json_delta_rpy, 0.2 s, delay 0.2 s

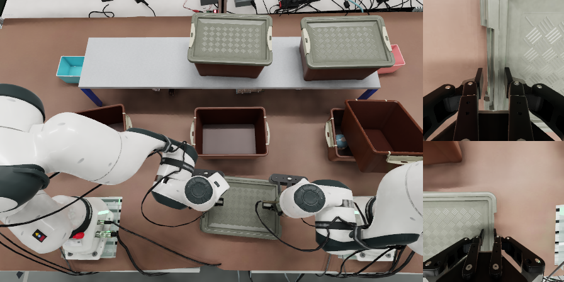R 25 -189 52, 1 1 -100, -10 -99 -1, 27. L 46 79 49, 0 0 -100, -10 -100 0, 30. Camera -43 32 1036, 32 2 -95, 0 -100 -3

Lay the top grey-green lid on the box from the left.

{"right": {"rotation": {"roll": 0.0, "pitch": -0.1, "yaw": 0.1}, "grip": 0.28}, "left": {"position": {"x": 0.4, "y": 0.4, "z": -0.4}, "grip": 0.30}}
